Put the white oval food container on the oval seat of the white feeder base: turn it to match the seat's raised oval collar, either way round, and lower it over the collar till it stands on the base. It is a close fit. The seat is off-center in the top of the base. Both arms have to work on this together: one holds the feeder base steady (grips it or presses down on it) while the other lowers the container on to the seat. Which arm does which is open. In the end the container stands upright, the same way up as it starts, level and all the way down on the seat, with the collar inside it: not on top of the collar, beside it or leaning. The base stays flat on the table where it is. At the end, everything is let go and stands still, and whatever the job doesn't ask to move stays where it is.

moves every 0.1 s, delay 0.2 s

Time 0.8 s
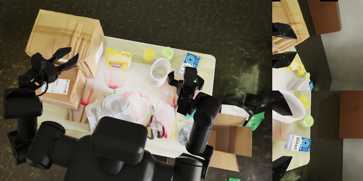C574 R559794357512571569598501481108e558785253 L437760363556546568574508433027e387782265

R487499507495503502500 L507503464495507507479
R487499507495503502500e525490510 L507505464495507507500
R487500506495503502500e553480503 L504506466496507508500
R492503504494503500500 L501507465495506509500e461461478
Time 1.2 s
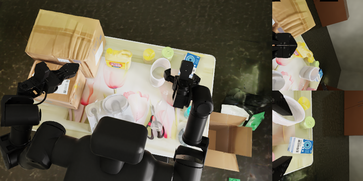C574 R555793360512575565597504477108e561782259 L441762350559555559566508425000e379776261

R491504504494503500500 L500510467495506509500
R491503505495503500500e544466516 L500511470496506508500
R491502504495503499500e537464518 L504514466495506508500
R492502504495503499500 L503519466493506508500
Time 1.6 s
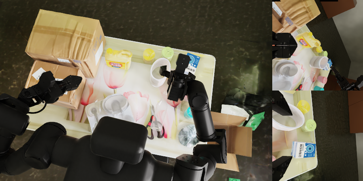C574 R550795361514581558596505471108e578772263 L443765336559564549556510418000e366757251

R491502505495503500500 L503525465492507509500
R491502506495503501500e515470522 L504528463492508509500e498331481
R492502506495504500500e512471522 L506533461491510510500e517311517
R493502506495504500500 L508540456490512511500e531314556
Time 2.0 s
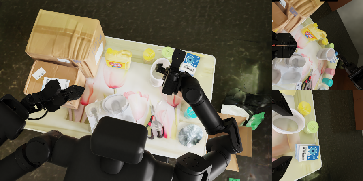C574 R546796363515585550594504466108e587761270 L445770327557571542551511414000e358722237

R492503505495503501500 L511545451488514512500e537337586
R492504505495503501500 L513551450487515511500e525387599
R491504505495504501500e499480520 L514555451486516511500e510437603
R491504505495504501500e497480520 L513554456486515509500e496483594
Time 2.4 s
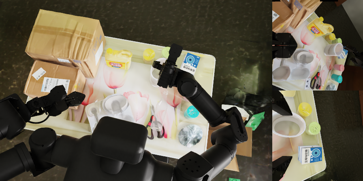C574 R543798365515589543592503461108e589753278 L445779320551579535543512410000e361688247

R491504506495503501500 L508547470489511507500e487519573
R491505506495503501500 L503539486493508507500
R492505505495504501500e493488515 L502533492495507506500
R495503503497503500500e498485511 L502520496497505503500
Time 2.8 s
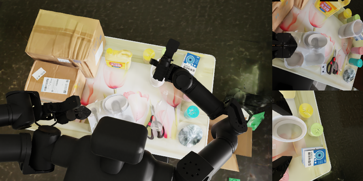C574 R539800366515592535590502456108e587747284 L448799307545588514526502404000e360682274

R496501503498501500500 L501517499
R496502502498501501500 L500518500
R496503503498502501500 L500518498
R496503502e500485508 L499515498
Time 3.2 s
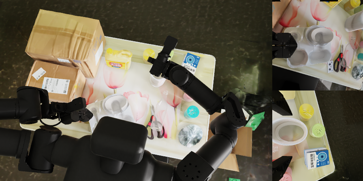C574 R537801367516594531589501453108e586743288 L448807306543590510522500402000e357693283

R497502501498501500500e502480509 L499512498e495517501
R501499502 L499510499e496516499
R500500503499501500500 L501508500
R498502501 L500508500
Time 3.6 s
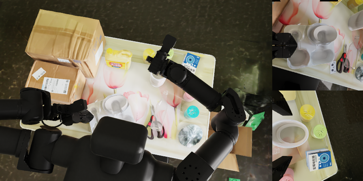C574 R536802368516595528588500452108e585740290 L448812305543590509522500402000e355699286

R498501501e501484506 L499508500
R498501501499501500500e502480507 L499508500
R502498502 L499505500
R501499502 L499502499
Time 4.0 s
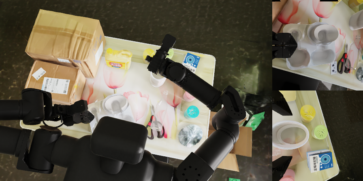C574 R535803368515595527587500451108e585736292 L449814306543590510522500402000e355702286

hold
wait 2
R497507501501499501500 L503512501501499500500
R494514502 L506523502
R497523499 L504523499
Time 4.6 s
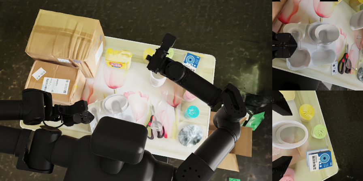C574 R535803369515595528587500451108e585735293 L449816306543590511523501403000e355705287

R498525499e497500502 L500517500
R501523498e498497502 L498512499
R502512500 L499507499
R501509500 L498504499e499506497
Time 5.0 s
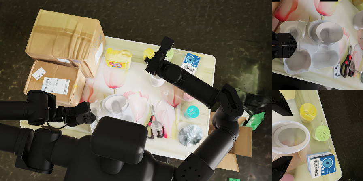C574 R534812368514595527588501452108e584736293 L450823306543590511523501403000e354713289

R500509501 L498503500e498504496
R500511499 L498502500
R500510499e499496502 L498502500
R500509499e499494503 L497503500
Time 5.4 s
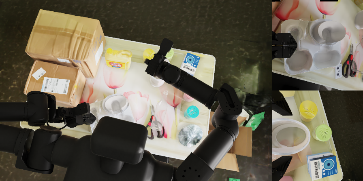C574 R534816369515595528588500452108e583736294 L449824306543589511523501403000e354714288

R502507500 L496504500
R501507500 L495504499
R500505500 L495504499
R500503500500500500461 L495504499
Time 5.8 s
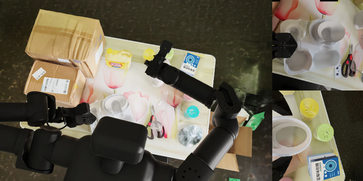C574 R534819369515595528587500452108e583735294 L450824306544589511523501403000e354714288

R500500500500500500461 L495504499
R500500500500500500465e500494502 L495504499
R500500500500500500477e500494502 L495504499
R501500500500499500480 L495504499
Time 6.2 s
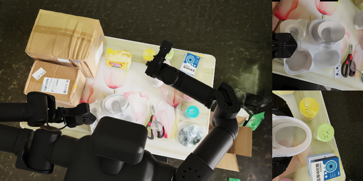C574 R534819369514595527587501451090e583735294 L450824306544589511523501403000e354714288

R500500499500500500480 L495504499
R500500500500500500480 L495504499
L495504499
L495504499
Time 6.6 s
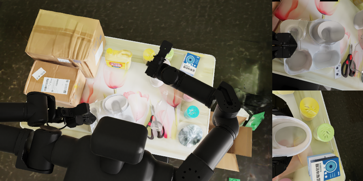C574 R534819369515595528588501452090e583734295 L450824306544589511523501403000e354714288

L495504499
L495504499
L495504499
R498488498500499500490 L495504499
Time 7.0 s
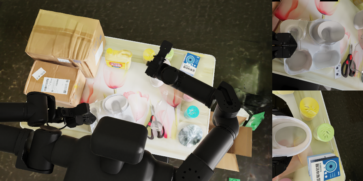C574 R534819369515595528588500452090e583733295 L450824306544589511523501403000e354714288

R497476497500497500490 L495504499
R494471498500490500490 L495504499
R493473497501484500490 L495504499
R491476495501481500490 L495504499
R490478493501481500490 L495504499
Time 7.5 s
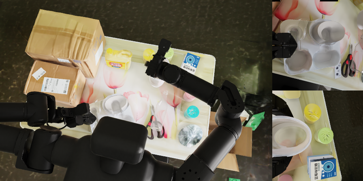C574 R531811366511595528593500464090e585729294 L450824306544589511523501403000e354714288

R488480492501481500490 L495504499
R487481491501481500490 L495504499
R486483491501481500490 L495504499
R486484490501481500490 L495504499
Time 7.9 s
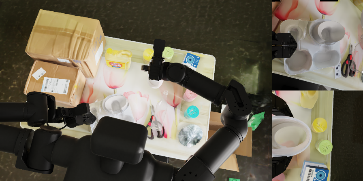C574 R526803362502595530600500492090e588723293 L450824306544589511523501403000e354714288

R485485489500480500490 L495504499
R484486489501480500490 L495504499
R483487490501481500490 L495504499
R482489488501481500490 L495504499
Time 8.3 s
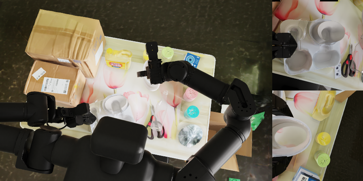C574 R519798357493595530598501520090e589719293 L450824306544589511523501403000e354714288

R481489488501481500490 L495504499
R481490487501481500490 L495504499
R481491488501480500490e494500505 L495504499
R481493487501480500490e493501506 L495504499
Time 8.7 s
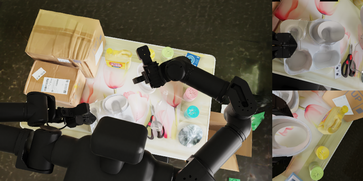C574 R511795351484595526587501550090e587716295 L450824306544589511523501403000e354714288

R479494486500481500490 L495504499
R480495486500481500490 L495504499
R480494487501480500490 L495504499
R480495487501481500490 L495504499
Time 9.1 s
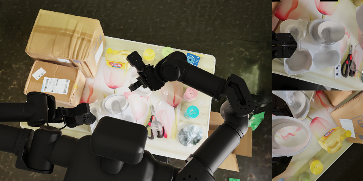C574 R503793345478595521570501572090e584715297 L450824306544589511523501403000e354714288

R479496486501481500490 L495504499
R479497485501480500490 L495504499
R479498484500480500490 L495504499
R479499485500481501490 L495504499
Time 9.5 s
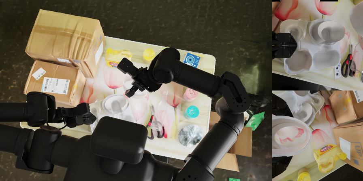C574 R496792340474595515550500587090e581715300 L450824306544589511523501403000e354714288

R479499485501481501490 L495504499
R479500484501480500490 L495504499
R479500484500480500490e490486506 L495504499
R480501485500480500490e491483505 L495504499
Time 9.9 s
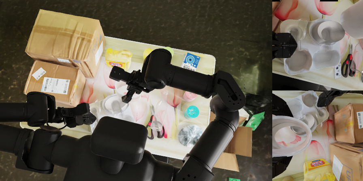C574 R487793333469595505520501598090e576714302 L450824306544589511523501403000e354714288

R484502487501481499490 L495504499
R484503487501483500490 L495504499
R488502491501488500490 L495504499
R491502493501492500490 L495504499
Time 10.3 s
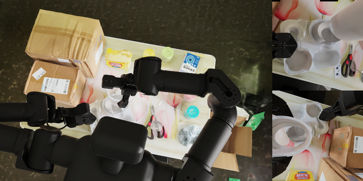C574 R481793328469595498497501600090e573711304 L450824306544589511523501403000e354714288

R491501494500494500490 L495504499
R492501493500495500490 L495504499
R493501496501496500490 L495504499
R494501496500496500490 L495504499
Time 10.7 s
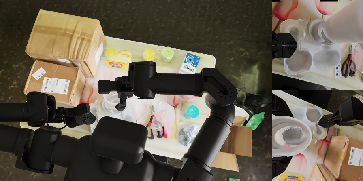C574 R477794325470595496488500599090e570710305 L450824306544589511523501403000e354714288

R493501495500496501490 L495504499
R493501496501496501490 L495504499
R495501496 L495504499
R497501498 L495504499
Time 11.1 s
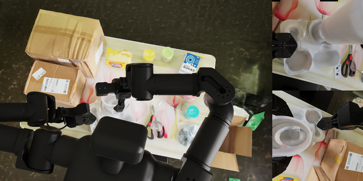C574 R475795324469595495483500599090e569710306 L450824306544589511523501403000e354714288

L495504499
L495504499
L495504499
L495504499
L495504499
L495504499
L495504499
R499502501 L495504499
R498505502 L495504499
R499507502 L495504499
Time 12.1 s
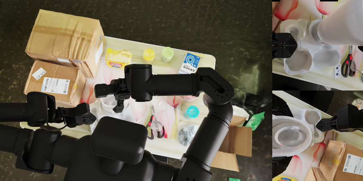C574 R474795323469595495482500598090e569710306 L450824306544589511523501403000e354714288

R500507501 L495504499
R500508500 L495504499
R500508500 L495504499
R500508499 L495504499
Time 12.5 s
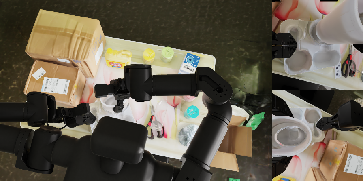C574 R474798324469595495482500598090e568711306 L450824306544589511523501403000e354714288

R500508500 L495504499
R500508500 L495504499
R501508500 L495504499
R501508500 L495504499
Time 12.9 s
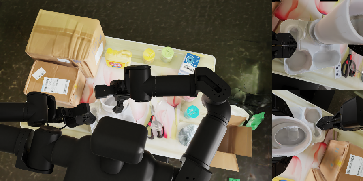C574 R474801324469595495482500598090e568713306 L450824306544589511523501403000e354714288

R500508500 L495504499
R500508500 L495504499
R500508499e499511500 L495504499
R501508500e500511500 L495504499
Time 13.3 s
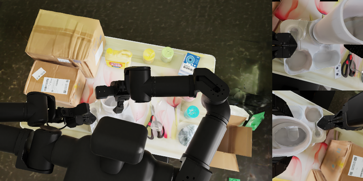C574 R474804324469595495482500598090e568715306 L450824306544589511523501403000e354714288

R501507498 L495504499
R501507499 L495504499
R501508500 L495504499
R501507500 L495504499
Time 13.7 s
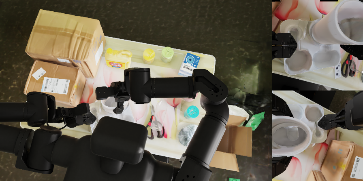C574 R474807324469595495482500598090e568718306 L450824306544589511523501403000e354714288

R501505499 L495504499
R501504499 L495504499
R501503499 L495504499
R501503498 L495504499
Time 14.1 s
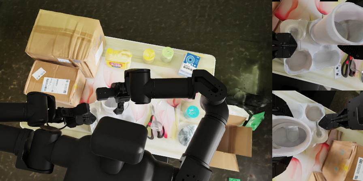C574 R474809324469595495482500598090e568719306 L450824306544589511523501403000e354714288

R501503498 L495504499
R500500500 L495504499
L495504499
L495504499
L495504499
L495504499
R500500500500500500518 L495504499
R500500500500500500518 L495504499
R500494500500500500516 L496499500499499502514
R500488500500500500509 L498495500499499502511
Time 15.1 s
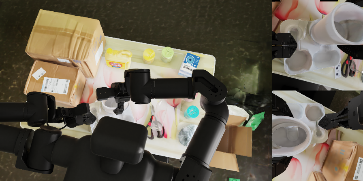C574 R474809324469595495482500598102e568718306 L449824306544589511523500403000e354713288

R504468501 L496482503500500501531
R507452502 L494470505501501500525
R511445507 L488465508502501500540
R514447507e515476492 L485465509501500500535
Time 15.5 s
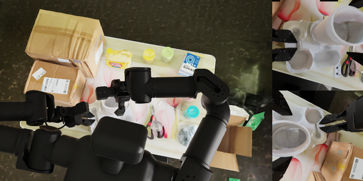C574 R476796323469595493482501598108e570713305 L446817306542590510523500403030e354705284

R510468506e510489494 L490479506501500500525
R502487504 L498493504501500500512e500495491
L501499499500500499505e498504496
hold
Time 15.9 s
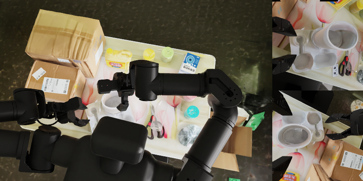C574 R478785325469595495482500598108e573707304 L443810308542590511523501403057e355695279

hold
hold
hold
hold
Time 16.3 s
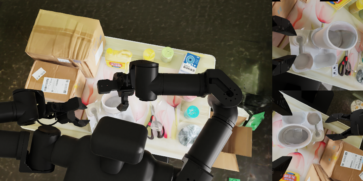C574 R478785325469595495482500598108e573707304 L443810308543590511523501403058e355695278

hold
hold
hold
hold
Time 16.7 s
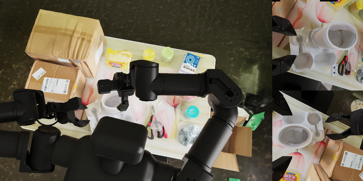C574 R479785325469595495482500598108e573707304 L443810308543590511523501403058e355695278

hold
hold
hold
hold
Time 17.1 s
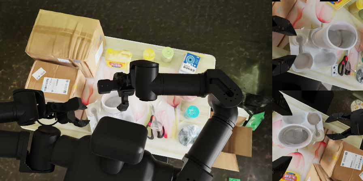C574 R479785325469595495482500598108e573707304 L443810308543590511523501403058e355695278

hold
hold
